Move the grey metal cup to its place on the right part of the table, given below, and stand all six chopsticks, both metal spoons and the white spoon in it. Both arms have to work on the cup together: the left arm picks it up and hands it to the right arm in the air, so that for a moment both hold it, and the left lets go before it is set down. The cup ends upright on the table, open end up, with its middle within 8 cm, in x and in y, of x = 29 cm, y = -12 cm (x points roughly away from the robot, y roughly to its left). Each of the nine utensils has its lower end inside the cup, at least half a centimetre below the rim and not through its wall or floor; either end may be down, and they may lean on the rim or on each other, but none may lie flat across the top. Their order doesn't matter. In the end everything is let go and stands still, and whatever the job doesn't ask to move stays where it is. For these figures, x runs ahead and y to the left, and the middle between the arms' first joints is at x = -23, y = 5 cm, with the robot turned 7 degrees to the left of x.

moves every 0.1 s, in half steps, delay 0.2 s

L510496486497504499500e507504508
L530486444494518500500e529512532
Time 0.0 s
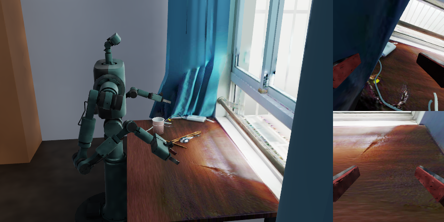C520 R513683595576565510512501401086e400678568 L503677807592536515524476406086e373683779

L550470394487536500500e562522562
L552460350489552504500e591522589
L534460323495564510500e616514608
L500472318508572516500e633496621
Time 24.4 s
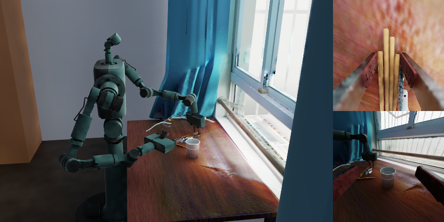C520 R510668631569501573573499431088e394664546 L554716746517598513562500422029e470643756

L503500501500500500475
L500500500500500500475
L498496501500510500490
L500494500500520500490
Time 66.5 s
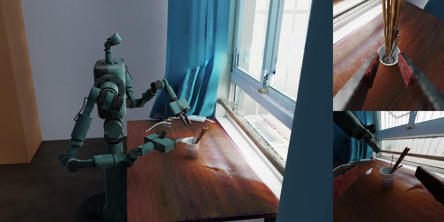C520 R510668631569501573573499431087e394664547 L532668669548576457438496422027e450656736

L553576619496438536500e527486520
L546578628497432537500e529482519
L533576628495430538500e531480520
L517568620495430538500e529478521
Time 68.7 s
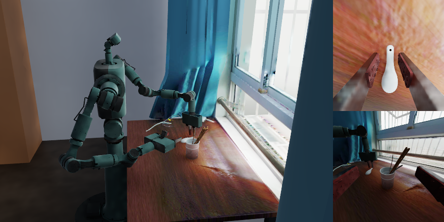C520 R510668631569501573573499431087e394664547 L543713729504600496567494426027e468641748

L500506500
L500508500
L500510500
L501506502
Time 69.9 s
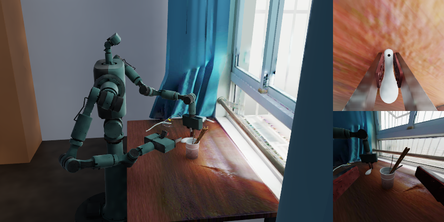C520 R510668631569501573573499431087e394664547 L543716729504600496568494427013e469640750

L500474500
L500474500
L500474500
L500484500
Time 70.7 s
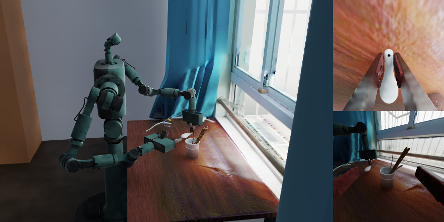C520 R510668631569501573573499431087e394664547 L543708729504600496568494427013e468639748

L530496501501510487490e500508506
L556488502505518473490e492524507
L574480498507528461490e489534511
L584466483508538452490e484544515
L581452459510546447490e480548516
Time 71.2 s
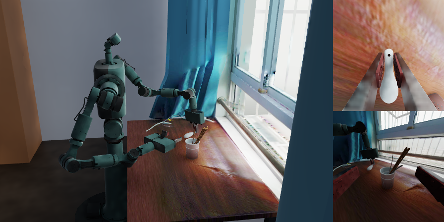C520 R510668631569501573573499431087e394664547 L552705729518598497558487420013e468642749

L568436430512554442490e473552514
L544422396511560438490e466556513
L510414364509566439490e462556512
L472410342508566441490e459554511
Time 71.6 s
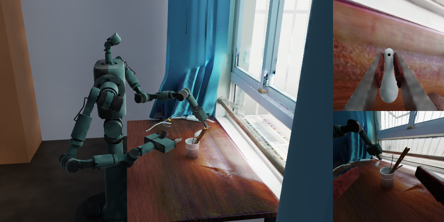C520 R510668631569501573573499431087e394664547 L569692717556582490516477404013e463652752

L435410332504564443490e457550510
L406412337500560449490e456546508
L389422354496554456490e459538505
L391432381495544463490e465532505
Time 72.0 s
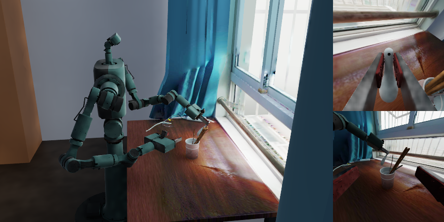C520 R510668631569501573573499431087e394664547 L561671682575552459459488410013e455663754

L410450414495532474490e474522504
L446472452496518484490e484512502
L479490484498506494490e494506500
L497498497
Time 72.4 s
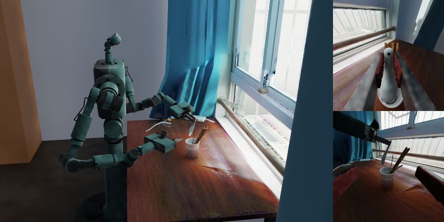C520 R510668631569501573573499431087e394664547 L541657659570532436432499426013e448669755

hold
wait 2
L499512503499500498490
L497522503496500495490
L495526504495500493490e455524489
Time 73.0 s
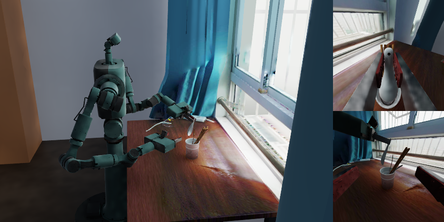C520 R510668631569501573573499431087e394664547 L539656658569530434431500427013e447670755

L495526504496500495490e449522483
L494528502492500497490
L494528502494500496490
L495526504494500496490
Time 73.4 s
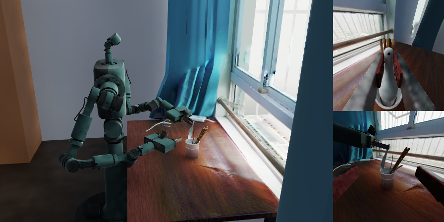C520 R510668631569501573573499431087e394664547 L538661659570524433431501428013e439675754

L495526504493500494490e462514491
L495526504495500493490e461512487
L494526502494500496490
L496524501494500496490
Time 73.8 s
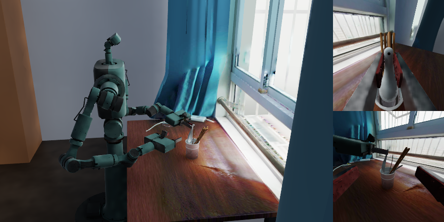C520 R510668631569501573573499431087e394664547 L538667660571518432431501427013e433678754

L497526503494500496490
L495526504496500495490
L495526504496500495490
L496516501497500497514
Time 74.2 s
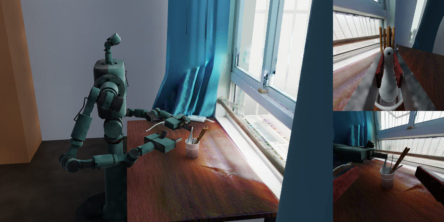C520 R510668631569501573573499431087e394664547 L537672660572512432431500427013e428679754

L500504500499500498512
L500500500500500500505
hold
hold
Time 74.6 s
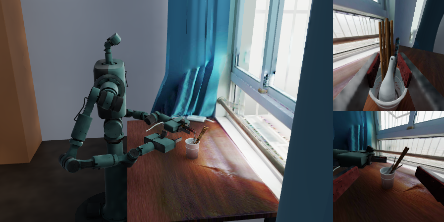C520 R510668631569501573573499431087e394664547 L536675661572510432431500427025e425680754

hold
L494494507510500509525
L486488514519500521525
L485488516522500524512
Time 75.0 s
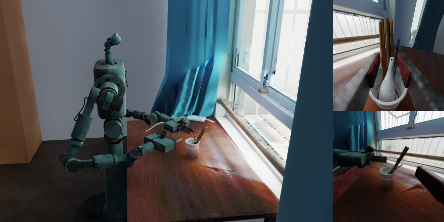C520 R510668631569501573573499431087e394664547 L536675661572512432431501427032e426680754

L484486515521500522500e520486480
L482484515521500522500e511480462
L482482515520500525500
L484484515521500522500
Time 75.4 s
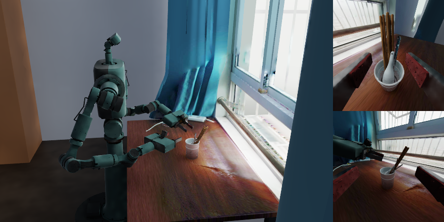C520 R510668631569501573573499431087e394664547 L533672665568535436431501427050e432678754

L484482515521500522500e524464450
L482484515522500524500e519458444
L482482513522500524500
L484482515521500522500
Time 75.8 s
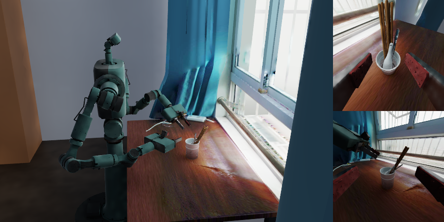C520 R510668631569501573573499431087e394664547 L529670668560557444431500427050e437671745

Re501502502 L492486507511500511500e524474485
L490488508511500513500
L492494507511500511500
L500492500
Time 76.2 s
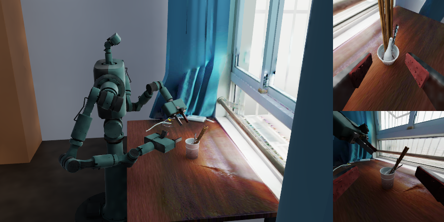C520 R510668631569501573573499431087e394664547 L526667671551571452431501427050e443663739

hold
hold
hold
hold
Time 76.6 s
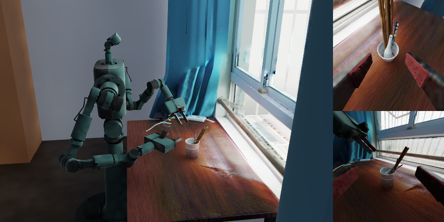C520 R510668631569501573573499431087e394664547 L525665671550573454431501428050e445661737

hold
hold
hold
hold
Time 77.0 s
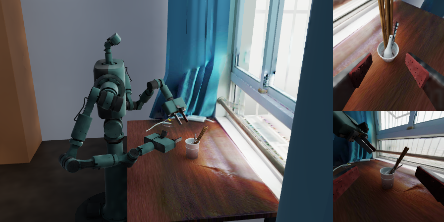C520 R510668631569501573573499431087e394664547 L525665671550573454431501428050e445661737

hold
hold
hold
hold
